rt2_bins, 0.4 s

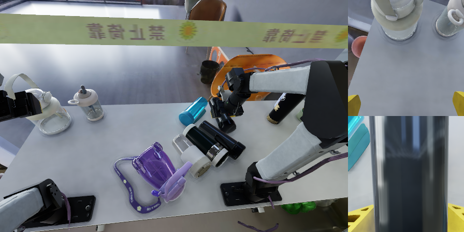R 320 -299 45, 25 2 -97, 4 -100 -1, 65. L 184 378 236, 46 17 -87, 35 -94 0, 93. Camera -95 -5 542, 64 -10 -76, -10 -99 5

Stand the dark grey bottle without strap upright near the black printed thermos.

0 125 108 147 90 146 158 192 128 128 128 128 128 128 2
